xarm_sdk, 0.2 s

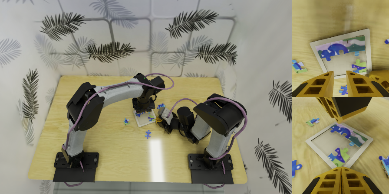R 206 -72 15, 37 80 -47, 91 -42 -1, 0. L 239 3 57, -1 2 -100, 16 -99 -2, 17. Camera -123 -16 866, 48 1 -88, 1 -100 0
right.set_servo_cartesian([206.3, -71.7, 15.5, -178.8, -61.7, 64.0])
right.set_gripper_position(0)
left.set_servo_cartesian([238.6, 3.4, 57.2, -178.9, 0.4, 9.1])
left.set_gripper_position(152)

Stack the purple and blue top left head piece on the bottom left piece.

right.set_servo_cartesian([195.6, -80.3, -1.9, -175.8, -57.0, 61.3])
left.set_servo_cartesian([231.4, 17.6, 46.1, -178.9, 0.5, 18.7])
left.set_gripper_position(160)
